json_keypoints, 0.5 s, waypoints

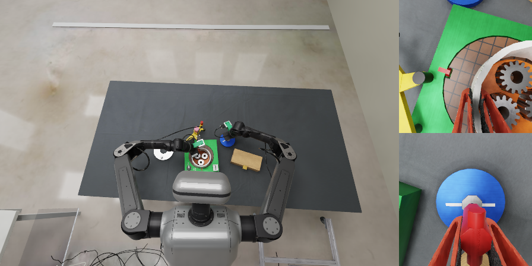R 505 -178 76, 18 6 -98, 41 -91 2, 22. L 411 29 101, 20 -46 -86, -93 -37 -2, 8. Camera 78 5 1225, 37 1 -93, 3 -100 0
{"right": {"points": [484.3, -185.4, 194.1, 496.9, -158.9, 75.8, 514.1, -197.3, 76.5]}, "left": {"points": [386.7, 84.7, 204.8, 398.0, 24.2, 100.9, 423.6, 34.5, 101.3]}}

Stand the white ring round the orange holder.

{"right": {"points": [484.3, -186.6, 194.1, 501.0, -169.3, 76.1, 509.4, -188.0, 76.3]}, "left": {"points": [386.8, 84.7, 196.8, 401.5, 25.6, 92.9, 420.1, 33.1, 93.3]}}
